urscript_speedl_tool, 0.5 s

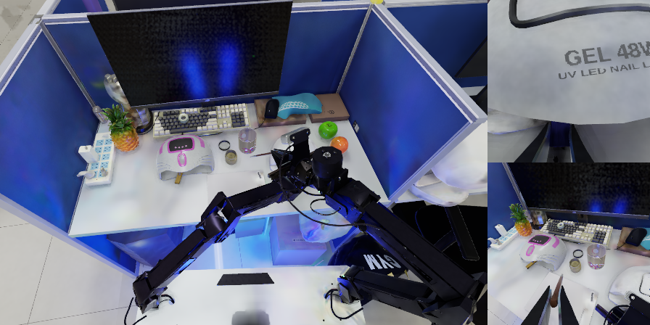R 90 567 425, -59 30 75, 81 16 56, 6. L 192 865 552, 13 60 79, 99 0 -16, 17. Camera 886, 0 82 57, 100 0 0

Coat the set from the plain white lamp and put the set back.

speedl(in_tool([0.000, 0.000, 0.000, 0.00, 0.00, 0.00]), a=5) # right
rq_move(255) # right
speedl(in_tool([0.000, 0.000, 0.000, 0.00, 0.00, 0.00]), a=5) # left
rq_move(255) # left
